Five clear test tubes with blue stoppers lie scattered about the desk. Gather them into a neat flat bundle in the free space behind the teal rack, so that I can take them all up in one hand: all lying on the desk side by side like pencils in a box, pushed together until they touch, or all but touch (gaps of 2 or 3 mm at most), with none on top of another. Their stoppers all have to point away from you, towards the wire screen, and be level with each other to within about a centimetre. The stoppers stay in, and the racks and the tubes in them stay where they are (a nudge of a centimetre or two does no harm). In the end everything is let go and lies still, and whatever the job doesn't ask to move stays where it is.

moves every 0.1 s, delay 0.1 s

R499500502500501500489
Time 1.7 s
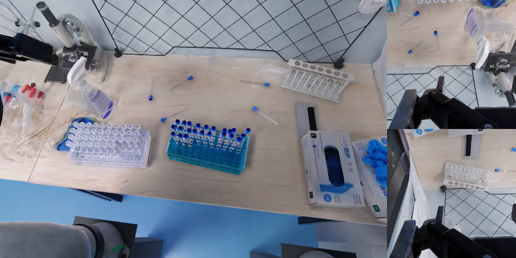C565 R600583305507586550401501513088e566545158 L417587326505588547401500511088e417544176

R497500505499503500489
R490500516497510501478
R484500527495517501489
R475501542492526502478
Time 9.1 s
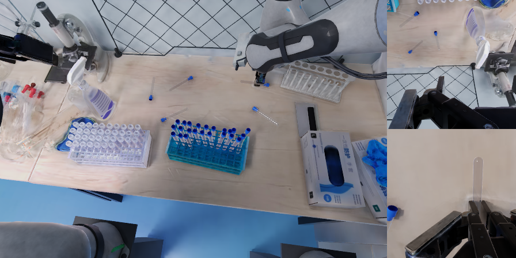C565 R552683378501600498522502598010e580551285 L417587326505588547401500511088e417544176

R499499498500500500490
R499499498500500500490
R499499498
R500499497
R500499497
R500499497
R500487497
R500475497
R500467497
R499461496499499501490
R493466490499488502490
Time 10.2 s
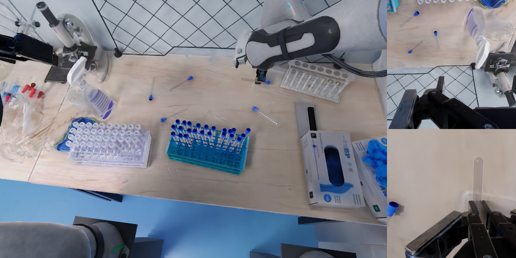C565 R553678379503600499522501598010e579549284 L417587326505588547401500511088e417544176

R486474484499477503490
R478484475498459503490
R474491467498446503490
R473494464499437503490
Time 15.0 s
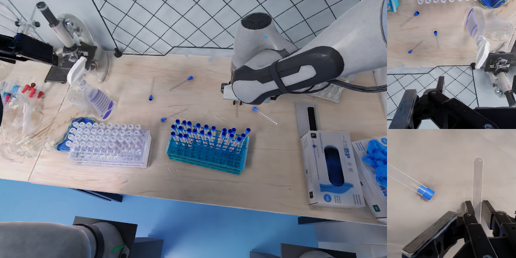C565 R531683358500600499401500511020e581545280 L417587326505588547401500511088e417544176

hold
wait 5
R500491500 L502503502499500500489
R500482500 L503506505499500500489
R500473499 L510521516496499502479
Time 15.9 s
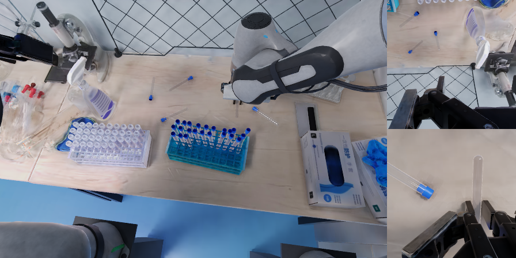C565 R531683359500600500401500511019e582545280 L417587326505588547401500511077e417543177

R501465497 L518535528493498503489
R505451492499501499512 L528554544488497504479
R507439488498501499512 L535568556484496505489
R518427477498501499522 L540577564482496505489
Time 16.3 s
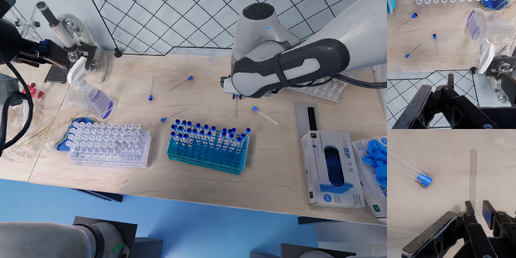C565 R530674361499600501401498511031e582541276 L422598333501591541400497509056e419535188

R527421467499501498512 L543579569480496505500
R542419453499501498522 L543578573480497504500
R553421441499501497512 L542577575480497505500
R561423434499502496511 L538577575481497505500
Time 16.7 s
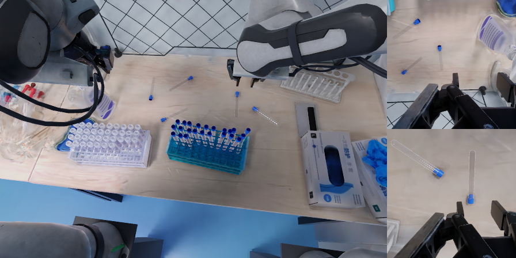C565 R537652356495600500401495510052e579529260 L434620348495597524400493507055e423520221

R565425431500502494500 L536578574482496506500
R566427432501503493500 L531578568485497505500
R563427433502503493500 L527579561486497505500
R560433436502503495500 L520577547489497504500
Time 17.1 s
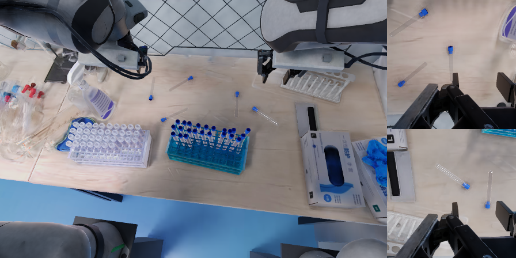C565 R555631341497600498400498509054e566519234 L445643365490599509401490506055e426520257

R557438438503503497500 L515575537491498504500
R551452441503503500500 L510568525494499503500
R545463442503502501500 L507561518497499502500
R537478447502502503500 L503548513
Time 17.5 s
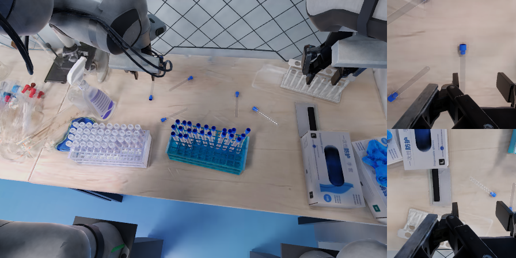C565 R575615326503600498401503510054e553519214 L449665372489599500401489506055e427529280

R530487452502501503500 L500537510
R520493461503501504500 L499522509
R512496468503501504500 L499512508502500503500
R503496477503501503500 L499505508502500503500
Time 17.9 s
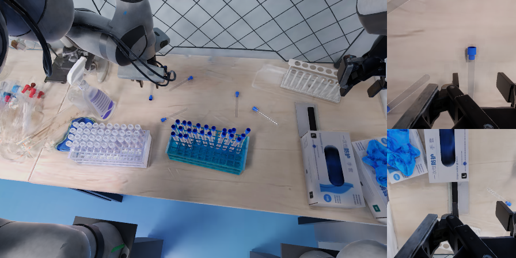C565 R586613316503600497401503510054e549521206 L449674373489599499401489505055e428534287

R496496483503501503500 L500502508502500503500
R492495487503501503500 L500501507
R491495489503501503500 L499502507
R490495490503501503500 L499502506
